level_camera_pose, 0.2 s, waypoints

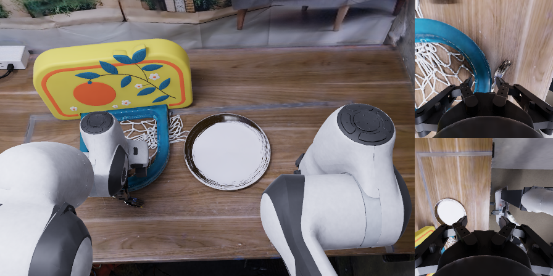R 190 730 258, -2 100 3, 5 3 -100, 85. L -233 1012 419, 0 100 -1, 10 -1 -100, 61. Camera 1042, 0 87 49, 100 0 0
R547682315498600503505503400085 L442753355500600499510499400061

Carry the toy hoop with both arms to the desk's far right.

R540682325497600506505506400085 L442748355500600500512500401085
